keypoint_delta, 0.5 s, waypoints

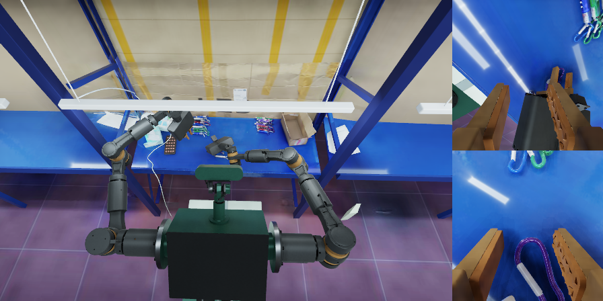R -96 1200 805, -38 71 60, 84 0 54, 30. L -218 1055 762, 21 98 6, 50 -15 85, 23. Camera 1219, -1 85 53, 100 2 0

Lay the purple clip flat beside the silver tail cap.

R541427484503499504496499499 L502504499500500500500500500
